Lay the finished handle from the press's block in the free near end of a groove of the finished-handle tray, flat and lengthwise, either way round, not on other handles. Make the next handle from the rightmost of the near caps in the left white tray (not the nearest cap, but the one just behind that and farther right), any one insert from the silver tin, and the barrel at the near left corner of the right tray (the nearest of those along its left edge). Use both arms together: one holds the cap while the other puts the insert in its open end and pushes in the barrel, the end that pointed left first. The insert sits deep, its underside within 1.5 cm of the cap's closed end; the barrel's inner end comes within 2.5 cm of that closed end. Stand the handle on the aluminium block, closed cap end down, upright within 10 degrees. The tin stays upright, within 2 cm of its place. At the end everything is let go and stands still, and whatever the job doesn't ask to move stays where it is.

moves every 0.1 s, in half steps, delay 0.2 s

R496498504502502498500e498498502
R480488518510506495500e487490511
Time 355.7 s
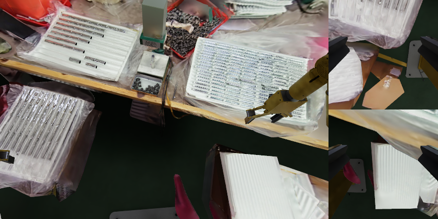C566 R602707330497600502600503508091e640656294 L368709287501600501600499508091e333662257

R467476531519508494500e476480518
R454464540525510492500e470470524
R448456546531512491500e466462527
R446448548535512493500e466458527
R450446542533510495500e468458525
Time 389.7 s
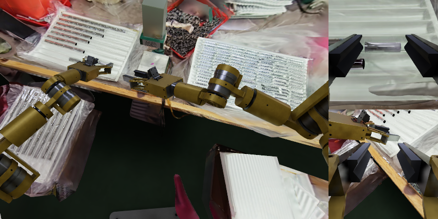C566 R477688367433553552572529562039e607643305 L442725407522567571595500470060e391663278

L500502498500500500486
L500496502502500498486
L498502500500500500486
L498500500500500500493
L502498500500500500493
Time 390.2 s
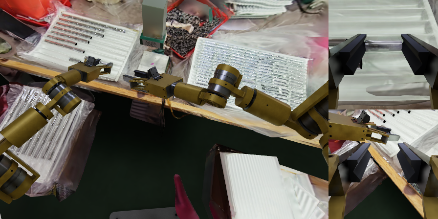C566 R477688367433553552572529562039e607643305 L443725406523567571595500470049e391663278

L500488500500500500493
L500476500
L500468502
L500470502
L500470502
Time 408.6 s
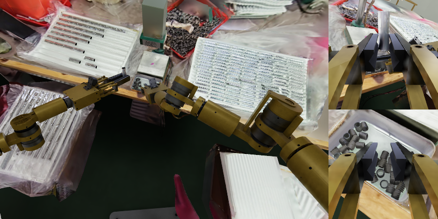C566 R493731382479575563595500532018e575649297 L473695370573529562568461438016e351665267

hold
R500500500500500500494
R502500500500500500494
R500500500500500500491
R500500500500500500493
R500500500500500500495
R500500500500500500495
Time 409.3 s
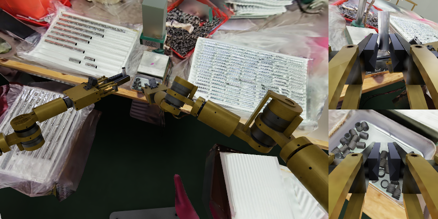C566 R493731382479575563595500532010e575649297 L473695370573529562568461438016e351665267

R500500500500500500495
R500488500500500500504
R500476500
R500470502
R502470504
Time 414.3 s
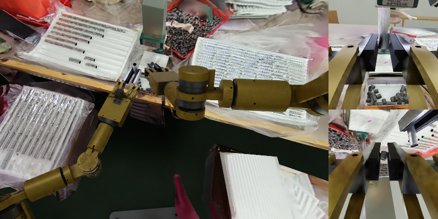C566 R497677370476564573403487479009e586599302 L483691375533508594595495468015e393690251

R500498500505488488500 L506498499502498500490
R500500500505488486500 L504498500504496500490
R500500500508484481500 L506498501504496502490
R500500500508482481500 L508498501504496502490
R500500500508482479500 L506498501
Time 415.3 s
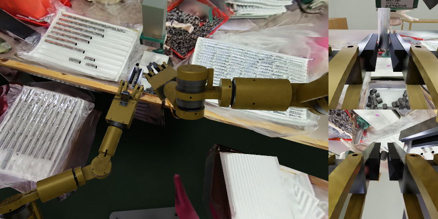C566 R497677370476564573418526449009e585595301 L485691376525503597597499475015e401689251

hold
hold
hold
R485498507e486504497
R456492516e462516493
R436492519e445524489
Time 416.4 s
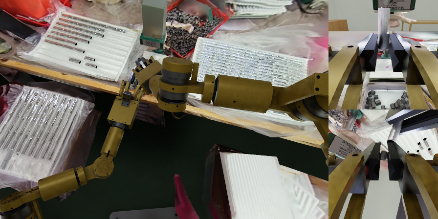C566 R487676374476564573420529448009e576598299 L486690376525502597597500475015e401688253

hold
hold
R500502498
R500504498
R498504498
R498504496
R498504496
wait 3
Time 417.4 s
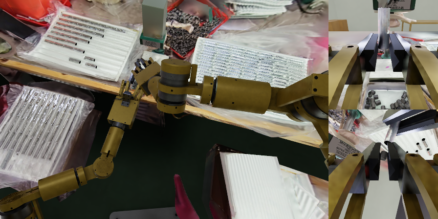C566 R486676373475564573420529447009e575599299 L486690376525502597597500475015e401688253

hold
hold
R500500500500500500514
R500500500500500500505
hold
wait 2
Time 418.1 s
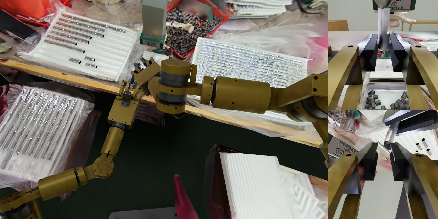C566 R486676373475564573420529447016e575599299 L486690376525502597597500475015e401688253

hold
hold
R508492499500500500516
R516484497500500500516
R520478498500500500511
R522478498
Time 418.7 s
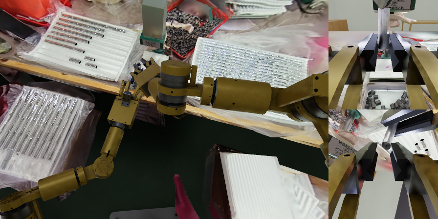C566 R487676372475564573421529447023e576598299 L486690376525502597597500475015e401688253

R522476498
R520478500
R512486501
R504494500
hold
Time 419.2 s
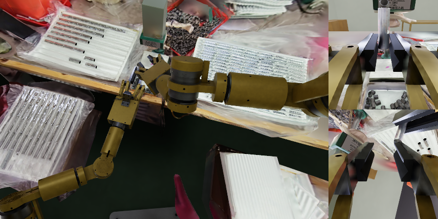C566 R492671371475564573421530447029e581594299 L486690376525502597597500475015e402688253

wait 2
R504504498496516506500 L510502495
R508506495493530511500 L521504492
R503508488493532513500 L529504490
R503510488491532513500 L529504492
R499506492495518508500 L516502495
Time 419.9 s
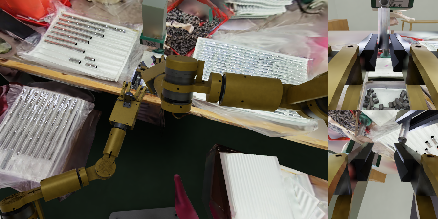C566 R494671371483565574412523459029e577594298 L487691375524502597597500476015e403687252

R499504494496516506500 L514500495
R507506493493524509500 L519502494e511488511
R503504494495520510500 L519502494e509488513
R501506494495518508500 L516498495
R504506494495520508500e475520492 L516500495
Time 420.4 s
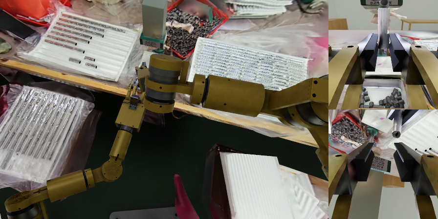C566 R496672370493568573403512479029e569596295 L493692373524502597597500476015e408686253

R501506492495518508500e477520492 L517500493
R501508492496514506500 L512500495
R501506494496512506500 L512502495
R502504496496514506500 L510502497
R502502496496514506500 L512502497e505488512
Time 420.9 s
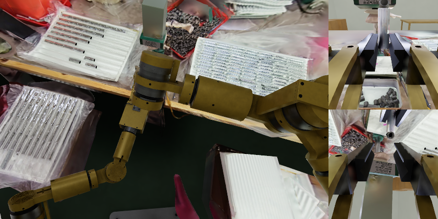C566 R497674369500571570400505495029e563599292 L496693372524502597597500476015e410684253

R501504494497512506500 L510500497e505488514
R500504496498512504500 L512496497
R500502496498508502500e488516497 L506500497
R498504498e498516504
R498510500
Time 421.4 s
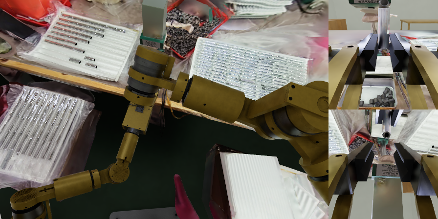C566 R498674368506573568400501507029e559601290 L498693371524502597597500476015e412682254

R502508502
R502506502 Le497492512
R502506502 Le497490514
R500504502 L502494502
R500504502
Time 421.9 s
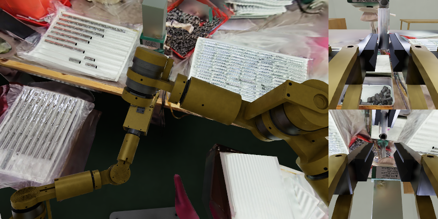C566 R498676367506573568400501508029e559603290 L499693371525502597597500475015e412682255

Re505514506
R500504500e505516508
R500510500
R502508502
R502506502
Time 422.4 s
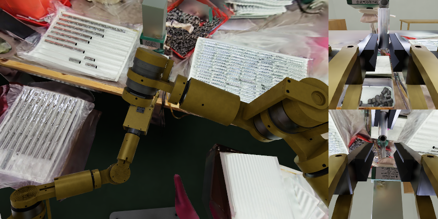C566 R498677368506573568400500508029e559605291 L499693371525502597597500475015e412681256

R502504502 Le497492512
R500504502 Le497490514
hold
hold
Re506508504
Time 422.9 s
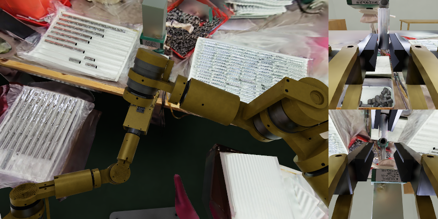C566 R498678369506573568400500508029e559606291 L499693371525502597597500475015e412680257

Re506508504
R500504498
hold
hold
hold
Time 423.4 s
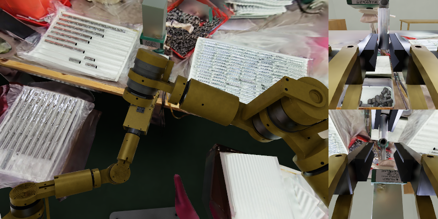C566 R498678369506573568400501508029e559607291 L499693371525502597597500475015e412680258

hold
hold
hold
R500502500500500500491
R502504500500500500491
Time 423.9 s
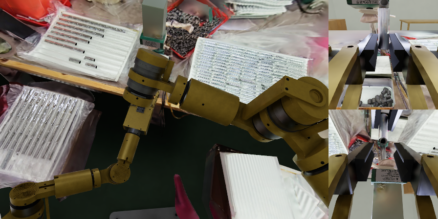C566 R498678369506573568400500508029e559607291 L499693371525502597597500475015e412680258

R502506502500500500493
R502506502
R502506500
R502504502
R502504502
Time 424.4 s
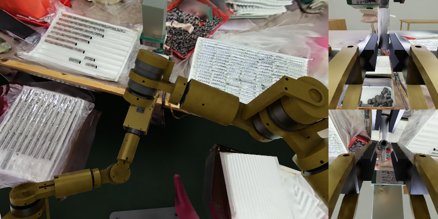C566 R498679369506573568400501508020e559608292 L499693371525502597597500475015e412680258

R500504502e505514506
R502504502e505514506
R500508496
hold
hold
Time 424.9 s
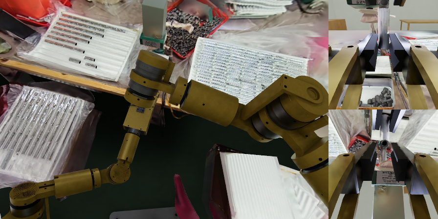C566 R499680369506573568400501508020e559610292 L499693371525502597597500475015e412680258

hold
R498500502e502504502
R498500502e502510502
R498504500e504512504
Re504506504
hold
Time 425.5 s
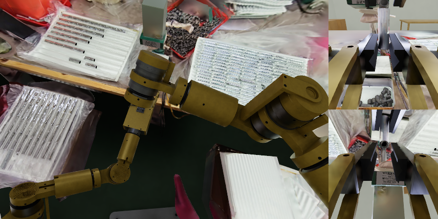C566 R498680369506573568400500508020e559611293 L499693371525502597597500475015e412680258

hold
hold
hold
hold
hold
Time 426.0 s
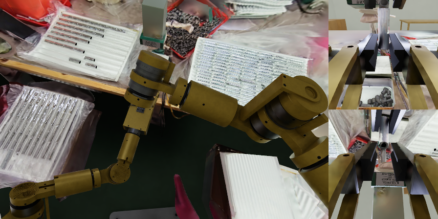C566 R498680369506573568400500508020e559612293 L499693371525502597597500475015e412680258

Re504502502
R500498502e504506504
Re504506504
Re504504504
hold
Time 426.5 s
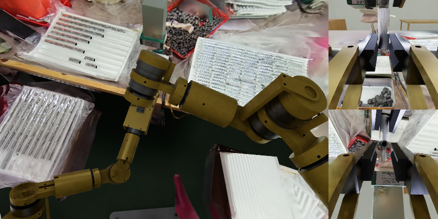C566 R498680370506573568400501508020e559612293 L499693371525502597597500475015e412680258

hold
hold
hold
R500500502500500500494
R502500502500500500494
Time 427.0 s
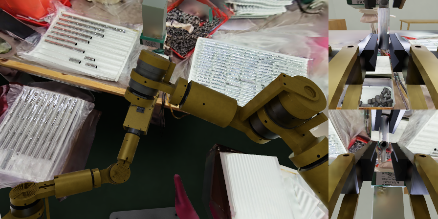C566 R498680370506573568400500508020e559613293 L499693371525502597597500475015e412680258

R500500500500500500490
R500500500500500500492
R500500500500500500494
R500500500500500500495
R500500500500500500495
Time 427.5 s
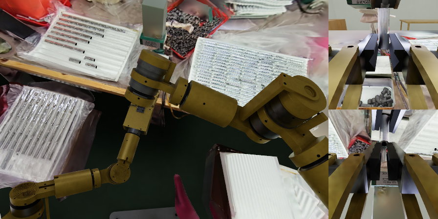C566 R499680370506573568400501508007e559613293 L499693371525502597597500475015e412680258

R500498500500500500495
R500500500500500500504
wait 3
R500488500
R500476500
R500470500
R500478500
R500490500
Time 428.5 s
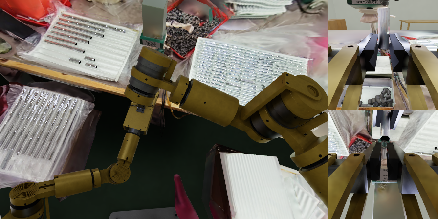C566 R499677370506573568400501508007e559611293 L499693371525502597597500475015e412680258

hold
hold
hold
R500500500501534532500
R500500500505568565500
R498502500506574571500
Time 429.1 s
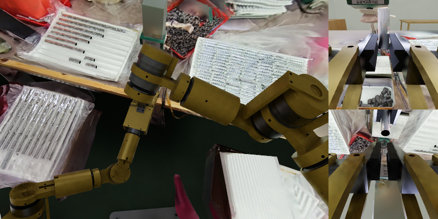C566 R499675370506573568401495514007e559610293 L499693371525502597597500475015e412680258

R500502500504574569500
R500502498504574569500
R498502498504574571500
R498504498504574571500
R500504500504574571500 Le497492512
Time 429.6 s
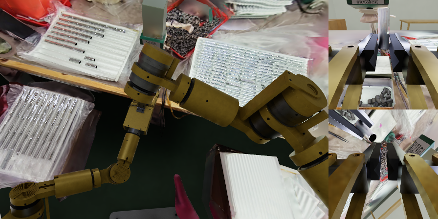C566 R499675370505573568457440568007e559614293 L499693371525502597597500475015e412680258

R498504498504574569500 Le497490512
R500504500504574569500
R498504496504574571500
R500504498504574569500
R500504496490536541500 L498502502504500502490
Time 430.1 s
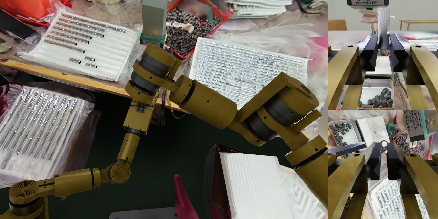C566 R499675370505573568555441559007e559618293 L499692371525502597597500475015e412679259

R501504492479496516500 L496500504507500507490
R508500501477492514500 L496500504509500509490
R510500503477492514500 L498500504509502507490
R510504501479492512500 L498500504509502507490
R510504503481494510500 L496500504509500507490
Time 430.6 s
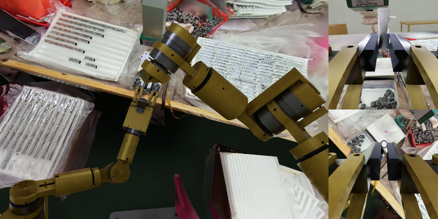C566 R498676368495583556579469553007e564619297 L498693371525498597597505475015e412679259

R506504503485496507500 L498500502508500505490
R504504500489498507500 L500500502506500504490e501490510
R502504498492496505500 Le499490512
R506504503492496505500 L502494500506502504490
R504506500490498505500 L500496502506502504490
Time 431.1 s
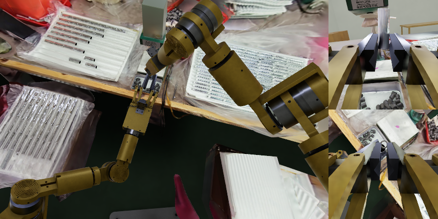C566 R499677368485589543578483561007e569618300 L498693372525494597596511475015e412678259

R504504500492498503500
R502502500496498504500
R502502500496498504500 L498500502504500502490
R502504500492498503500
R502504500492498503500 L500500502504500502490
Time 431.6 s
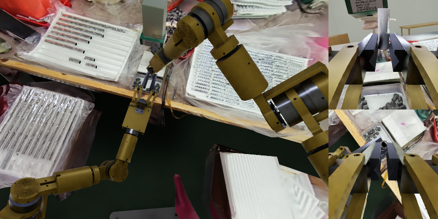C566 R500678367481591536577491564007e571617301 L497693373526492596596514475015e412677260

R502504498492498503500 L500498500504500502490
R500504498492496505500 L500498500504500504490
R502504500494498505500 L500500502504502504490
R504504500496500504500
hold
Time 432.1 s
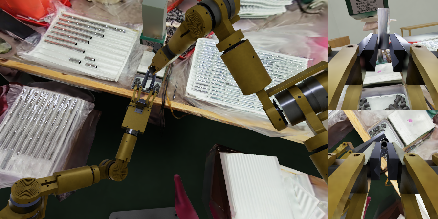C566 R500679367476593529575498567007e572616301 L497693373527490596596516475015e413677260

hold
hold
hold
hold
R498502502e494498497
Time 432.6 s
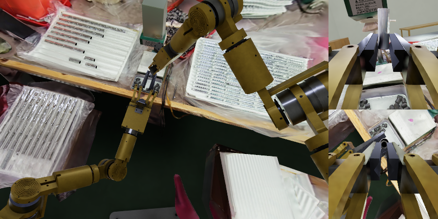C566 R500679367475593528575500567007e573616301 L497693373527490596595518475015e412677260

R497508506498498502500e488502495
R496510506e488504497
R496506500e492500497
hold
hold
hold
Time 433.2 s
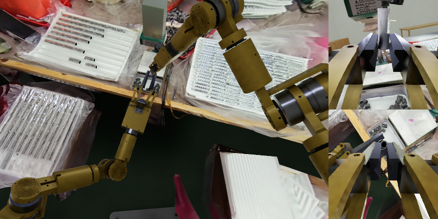C566 R500681368474593527574502567007e572617301 L497693373527489596595518475015e412677260

hold
R498502500498500500500e496496498
R498502498496498502500e496498500
R496502496496498504500e500504500
Re502502502
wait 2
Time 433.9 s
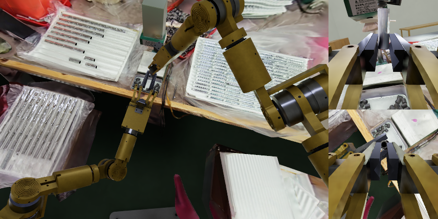C566 R499681368473593525573504568007e571617301 L497693373527489596595518475015e412677260

hold
hold
hold
hold
hold
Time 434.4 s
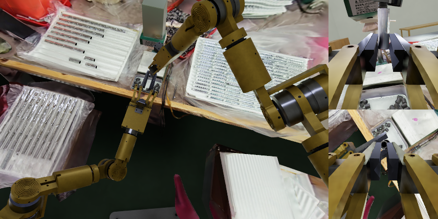C566 R499681367472593524573504568007e571617301 L497693373527489596595518475015e412677260

Re500500500
R502500502e500500500
R504500504e500500500
Re500500500
hold
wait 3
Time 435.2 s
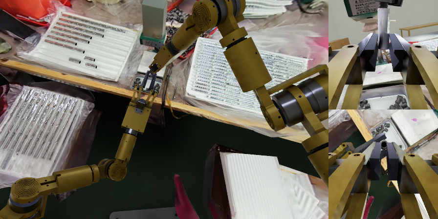C566 R500681368472593524573504568007e571617301 L497693373527489596595518475015e412677260

R500502500e500504500
R500508502e500506500
R500510502e500504500
R500506500e500502500
hold
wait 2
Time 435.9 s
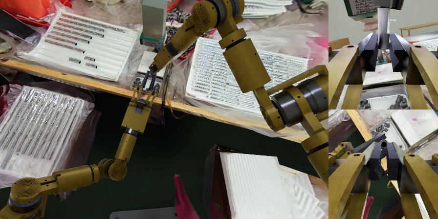C566 R499682368472593524573504568007e571617301 L497693373527490596595518475015e412677260

hold
R500500500500500500514
R500500500500500500507
hold
hold
hold
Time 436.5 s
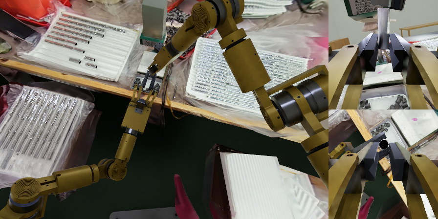C566 R499682368472593524573504568015e571617301 L497693373527490596595518475015e412677260

hold
R502488498500500500516
R504476496500500500516
R504472496500500500511
R502470496
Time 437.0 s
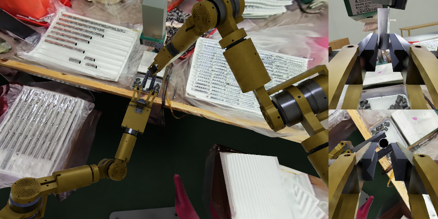C566 R500682368473593524573504568023e571617301 L497693373527490596595518475015e412677260

R502480498
R500492500
hold
hold
hold
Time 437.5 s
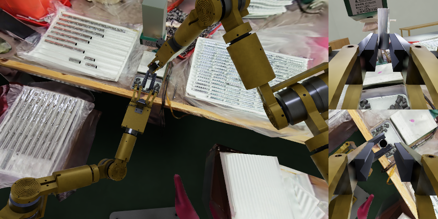C566 R501677368473593524573504568029e572614301 L497693373527490596595518475015e412677260

R502500504e504502502
R511502515502496502500e517506508
R522504528506490504500e539516517
R540510544508488505500e558524523
R554516549510484505500e572526526
R564522548512480505500e588532526
R579530543512478505500e602534523
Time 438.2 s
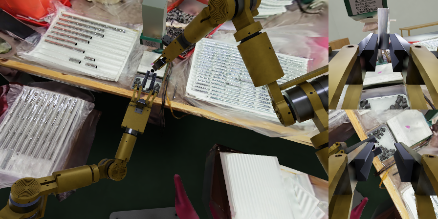C566 R505677373467591525566504575029e580617304 L497693373527490596595518475015e412677260

R588536532510478505500e609534515
R596544522508478503500e614532508
R600552506508476503500e616530500
R599554490506476503500e619530490
R596554476502478504500e612524481
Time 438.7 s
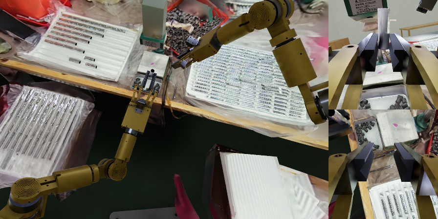C566 R523685380455586525546499589029e606625308 L497693373527490596595518475015e412677260

R593552466500482504500e606518477
R584548459498484504500e597514472
R576544458498488504500e583510471
R561534463498492504500e569506472
R549526470498494502500e550504478
